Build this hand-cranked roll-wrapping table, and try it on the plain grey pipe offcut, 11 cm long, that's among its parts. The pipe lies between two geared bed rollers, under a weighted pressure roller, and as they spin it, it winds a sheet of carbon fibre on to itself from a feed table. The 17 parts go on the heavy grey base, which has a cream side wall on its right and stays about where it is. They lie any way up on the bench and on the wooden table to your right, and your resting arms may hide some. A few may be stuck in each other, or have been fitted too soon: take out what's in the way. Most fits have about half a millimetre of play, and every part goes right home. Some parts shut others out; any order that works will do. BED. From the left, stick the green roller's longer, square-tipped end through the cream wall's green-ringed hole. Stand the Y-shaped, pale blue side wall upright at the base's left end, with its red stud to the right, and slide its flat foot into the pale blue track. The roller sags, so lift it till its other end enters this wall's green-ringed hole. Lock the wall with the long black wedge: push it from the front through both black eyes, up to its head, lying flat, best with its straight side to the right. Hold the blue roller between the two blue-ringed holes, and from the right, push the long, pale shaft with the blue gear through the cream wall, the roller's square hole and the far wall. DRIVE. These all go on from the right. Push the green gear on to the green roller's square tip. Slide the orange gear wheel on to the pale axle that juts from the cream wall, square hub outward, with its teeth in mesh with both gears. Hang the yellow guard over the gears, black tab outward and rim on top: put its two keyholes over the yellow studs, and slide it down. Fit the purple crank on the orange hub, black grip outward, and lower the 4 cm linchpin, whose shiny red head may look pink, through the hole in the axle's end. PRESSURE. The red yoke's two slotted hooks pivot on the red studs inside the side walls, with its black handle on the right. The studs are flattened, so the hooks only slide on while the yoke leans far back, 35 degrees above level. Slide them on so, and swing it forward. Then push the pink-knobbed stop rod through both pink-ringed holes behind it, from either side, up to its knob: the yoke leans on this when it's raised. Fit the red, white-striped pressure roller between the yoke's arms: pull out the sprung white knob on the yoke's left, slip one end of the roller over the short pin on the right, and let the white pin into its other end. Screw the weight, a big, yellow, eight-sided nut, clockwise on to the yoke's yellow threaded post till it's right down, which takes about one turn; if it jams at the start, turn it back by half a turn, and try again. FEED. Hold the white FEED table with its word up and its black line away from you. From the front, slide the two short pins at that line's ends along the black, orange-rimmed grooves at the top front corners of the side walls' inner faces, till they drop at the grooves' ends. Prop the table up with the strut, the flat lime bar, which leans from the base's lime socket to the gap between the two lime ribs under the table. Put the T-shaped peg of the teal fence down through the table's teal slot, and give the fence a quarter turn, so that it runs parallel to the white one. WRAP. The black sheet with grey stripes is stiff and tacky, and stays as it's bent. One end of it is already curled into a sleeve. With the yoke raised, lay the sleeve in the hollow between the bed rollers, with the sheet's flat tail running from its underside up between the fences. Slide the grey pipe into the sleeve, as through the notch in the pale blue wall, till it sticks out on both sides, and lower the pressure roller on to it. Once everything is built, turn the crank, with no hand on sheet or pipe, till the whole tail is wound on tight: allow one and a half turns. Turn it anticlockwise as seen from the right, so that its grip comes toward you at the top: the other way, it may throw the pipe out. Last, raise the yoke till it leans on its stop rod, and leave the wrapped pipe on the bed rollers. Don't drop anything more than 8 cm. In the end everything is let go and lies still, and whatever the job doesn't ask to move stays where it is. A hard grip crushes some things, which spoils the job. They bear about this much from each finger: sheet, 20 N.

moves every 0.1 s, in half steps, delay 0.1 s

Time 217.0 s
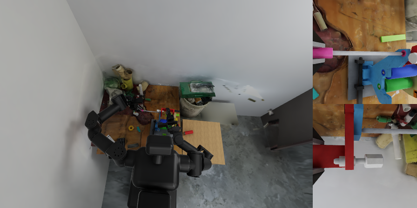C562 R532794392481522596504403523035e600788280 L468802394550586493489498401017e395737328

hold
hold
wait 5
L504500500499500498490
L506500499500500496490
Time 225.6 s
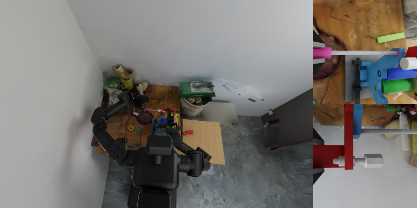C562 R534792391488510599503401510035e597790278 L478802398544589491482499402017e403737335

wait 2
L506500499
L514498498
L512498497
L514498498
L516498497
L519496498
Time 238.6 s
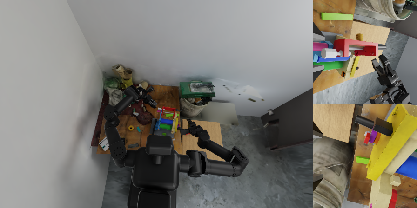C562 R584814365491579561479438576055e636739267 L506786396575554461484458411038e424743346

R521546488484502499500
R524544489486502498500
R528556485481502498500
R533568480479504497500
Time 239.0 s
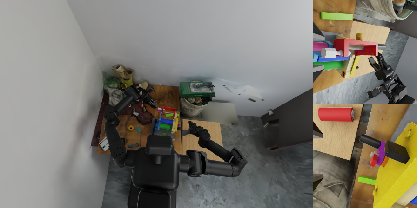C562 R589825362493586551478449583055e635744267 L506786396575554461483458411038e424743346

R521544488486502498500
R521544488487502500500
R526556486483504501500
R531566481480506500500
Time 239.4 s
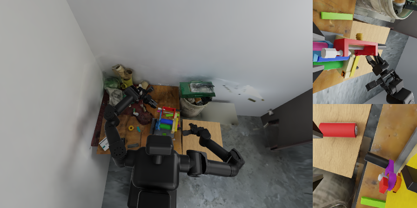C562 R594835359494591540479459589055e633749267 L506786396575554461483458411038e424743346

R521546488487504500500
R518536492489502501500
R515536491490502502500
R517534490491504500500
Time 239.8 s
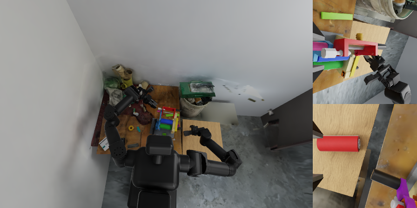C562 R598844357494594533481467592055e632753267 L506786396575554461483458411038e424743346

R512528492491504500500
R508522494494502501500
R509518496
R506516495496502502500
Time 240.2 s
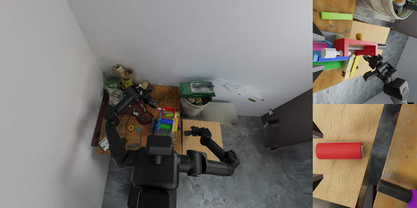C562 R600848355495596529482471594055e631756268 L506786396575554461483458411038e424743346

R505514496
R505512496496500500500
R505512496
R505510496496502500500
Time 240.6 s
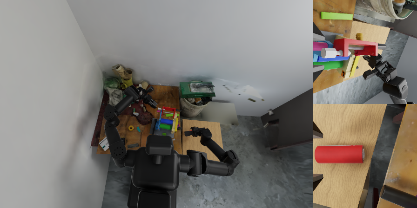C562 R601850355495596527483473595055e630757268 L506786396575554461483458411038e424743346

R503510497
R502506499
hold
hold
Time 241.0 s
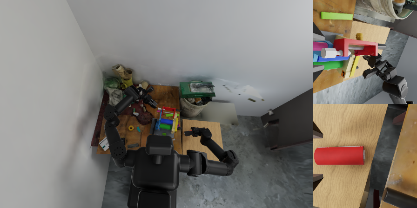C562 R602851355495597526483474595055e629758269 L506786396575554461483458411038e424743346

hold
R476510496
R455516492
R446516492
R471522500
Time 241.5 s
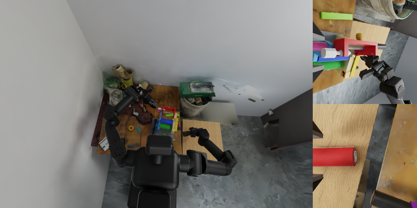C562 R595854354495597525484474595055e628761269 L506786396575554461483458411038e424743346

R490526507
R501526506
R499520507
R500516504
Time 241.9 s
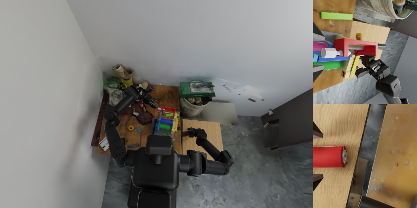C562 R594859355495597525483475595055e625765270 L506786396575554461483458411038e424743346

R500512504
R499512503
R499514503
R499514503
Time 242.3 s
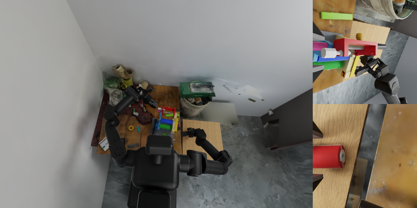C562 R594861355495597525483474595055e624767271 L506786396575554461483458411038e424743346

R500510504
R499506503501498497464
R501502502501498497464
R499500498500500500475
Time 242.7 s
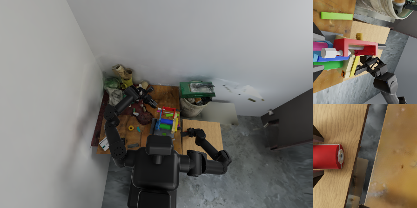C562 R594863356496597526482474595035e623768271 L506786396575554461483458411038e424743346

R499500498498502501484
R500500500500500500484
R500500500500500500484
hold
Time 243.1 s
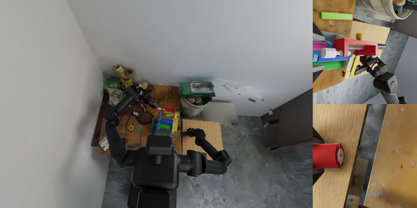C562 R594863356496597525483474595036e624767271 L506786396575554461483458411038e424744346

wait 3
R500474500 L524514489501498502500
R498446501 L545526479
R493430508504502500490 L540524477
R484428508509502500490 L525516486
R478428506509502500490 L516514492
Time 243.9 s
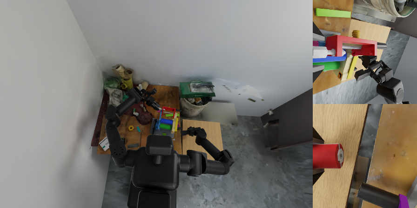C562 R592850357496596528484472595036e627763270 L513790393574554461484458411038e425746346

R487458501 L511508495
R488458503505500502490 L504504498498498501467
R486442504507502501490 L500502500499498503467
R483426510509502500490 L500500500501500502479
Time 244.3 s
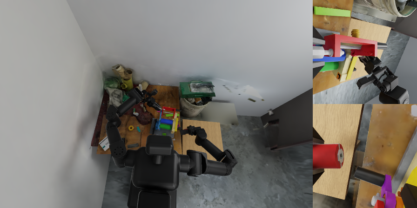C562 R589839357496595532486468594036e629759269 L514791392574554461485457411019e426747346

R485454505 L500500500500500500487
R485454505506502499490 L501500502500500500487
R483440506508504498490 L501500502500500500487
R478428510509502500490
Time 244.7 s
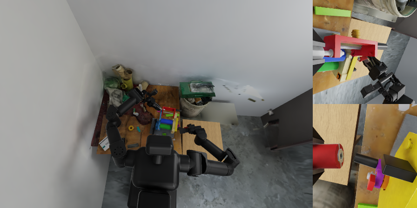C562 R586828358497593536488464593036e630756269 L514791392574554461485457411019e426747346

R487454506506500499490
R481454511511502499490
R472444511513504500490
R458434515514504502490
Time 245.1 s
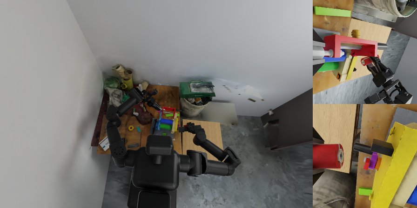C562 R582818360498591542490458590036e631755269 L514791392574554461485457411019e426747346

R474458510509502500490
R464466512514502502490 L494500501
R452460516521506501490 L490500502
R435454517521506503490 L486500502
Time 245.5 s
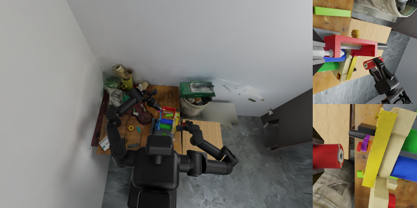C562 R575809363501585552493448585036e628760272 L514791392574554461485458411019e426747346

R459472510512504503490 L486500502
R457476511514504502490 L486500502
R448468520522508499490 L484500503
R431472519521506503490 L482500504
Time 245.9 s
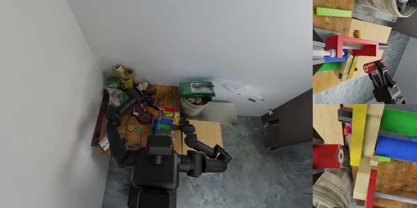C562 R566802366504578563498437578036e620770277 L512791392574554461485458411019e425746345

R433472518523508502490 L482500504
R434470520523508502490 L480500505
R434474520521506501490 L479500503
R439470520522508501490 L484500503
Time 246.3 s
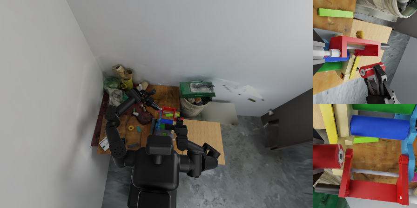C562 R554795370508566575502425566036e607782283 L510791393574554461484458411019e424746345

R437470521525510502490 L490500502
R438472518523508502490e410550500 L490500502
R440476517521508501490e409544494 L490500502
R448478515518508501490 L492500502
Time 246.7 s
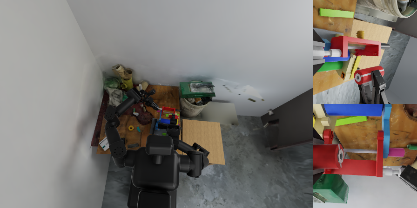C562 R542788374513551585507414551036e591791285 L510791393574554461484458411019e424746345

R454482515516506501490 L492500502
R462484513513506500490 L492500502
R477490506507504501490 L492500502
R490502511 L492500502
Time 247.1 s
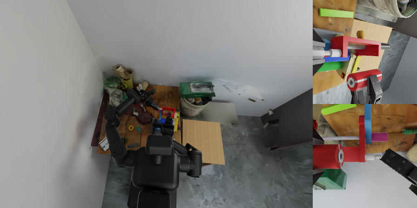C562 R534785377516544588509410543036e580795286 L510791393574554461484458411019e424746345

R497508517504500498490 L492500502
R496508520 L493500503
R496506515 L493500503
R497502512503502501490 L492500502
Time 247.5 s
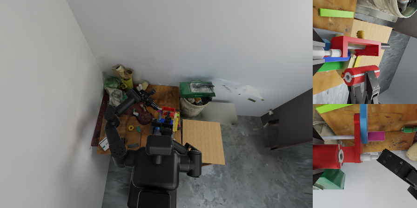C562 R534787380516543589509410542036e579795287 L510791393574554461484458411019e424746345

R498502510 L494500501
R496504511 L495500503
R498504510 L493500503
R496502511 L495500503
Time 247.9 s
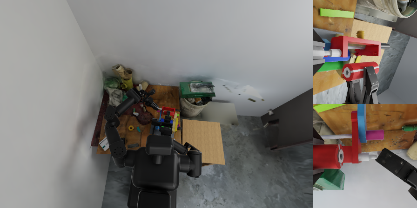C562 R534788382517542589509409541036e578795288 L510791393574554461484458411019e424746345

R496500506e504496514 L495500503
R499498503e505496511 L495500503
R501496502 L495500503
L495500503
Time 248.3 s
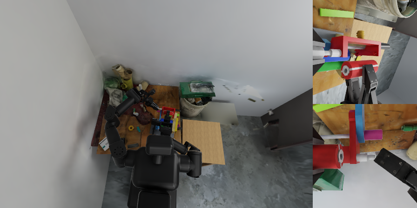C562 R533789382517542589510409541036e578794290 L510791393574554461484458411019e424746345

L495500503
L495500503
L495500503
L495500503
L495500503
L495500503
L495500503
L495500503
L495500503
R498502510501498497490 L495500503
R498504519503496497490 L495500503
R500508520 L495500503
R503508516 L495500503
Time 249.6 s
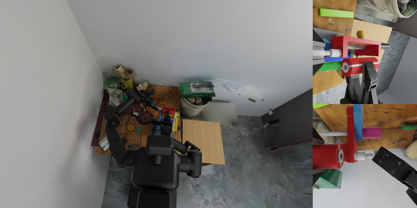C562 R533789385516540590507409540036e579794291 L510791393574554461484458411019e424746345

R500508515 L495500503
R500506513 L495500503
R500506513 L495500503
R500506515 L495500503
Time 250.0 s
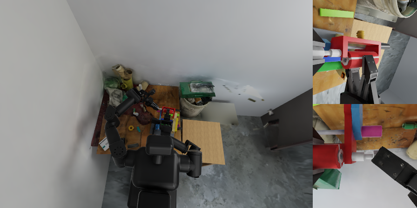C562 R533791388516540590507409540036e579793293 L510791393574554461484458411019e424746345

R502506514 L495500503
R503504512 L495500503
R504502509 L495500503
R504502505 L495500503
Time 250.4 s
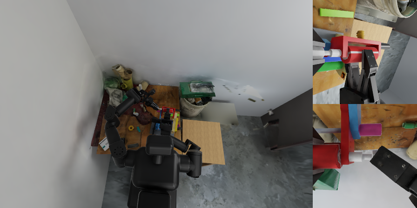C562 R533792390516541590507409540036e580793294 L510791393574554461484458411019e424746345

R506502499 L495500503
R506502499 L495500503
R504502500 L495500503
R504502500 L495500503
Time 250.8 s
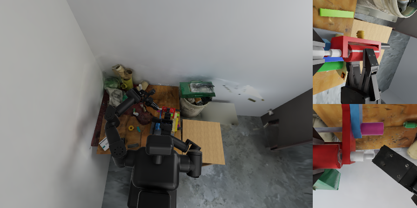C562 R534792391516540590507409540036e580792294 L510791393574554461484458411019e424746345

R506502499 L495500503
R508500498 L495500503
R508500498 L495500503
R509500500 L495500503
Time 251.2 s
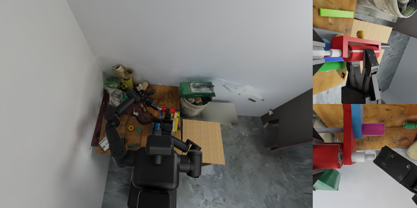C562 R535792390515541590507409540036e581792293 L510791393574554461484458411019e424746345

R511500499 L495500503
R509500500 L495500503
R504500500 L495500503
R504500500 L495500503
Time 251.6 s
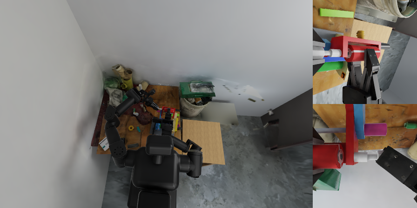C562 R535792390516541590507409540036e582792293 L510791393574554461484458411019e424746345

R504500500 L495500503
R504500500 L495500503
R504500500 L495500503
R504500500 L495500503
R504500500 L495500503
R504500500 L495500503
R504500500 L494500501
R504500500 L495500503
R504500500 L493500503
R504500500 L495500503
R504500500 L500500500
R505500502 L506500499
R507500501 L510500498
R506500499 L511500499
R506500499 L511500499
R504500500 L508500498
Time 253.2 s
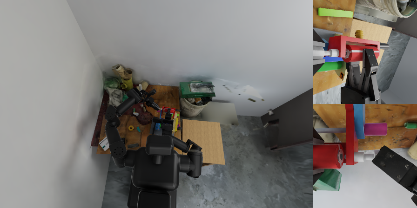C562 R536792390516541590507409540036e582792293 L512791392574555461484458411019e425746345

L506500499
L508500498
L508500498
L504500500500498500515
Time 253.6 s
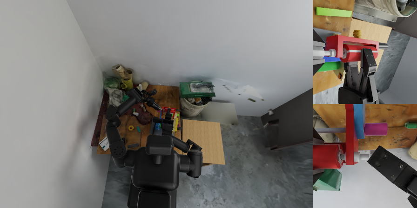C562 R536792390516541590507409540036e582792293 L513791392574555461485458411019e425746346

L503500501500498500515
L500500500500500500512
hold
hold
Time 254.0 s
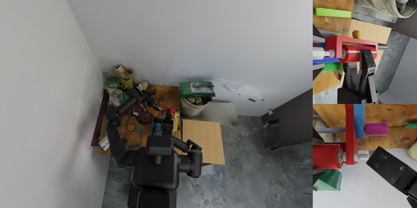C562 R536792390516541590507409540036e582792293 L514791392574555462485458411032e426746346

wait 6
R501500502
hold
R501498502
hold
R502498499
hold
R502500499
R501500497
R502502499
hold
R501502502
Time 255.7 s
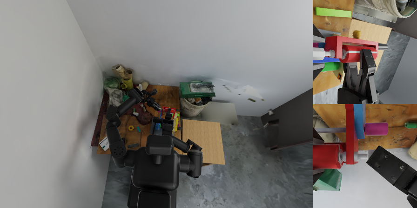C562 R536792390516541590508409540036e582792293 L514791392574555462485458411033e426746346

hold
hold
R501500502
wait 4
R502500504
R503500505
R502498504
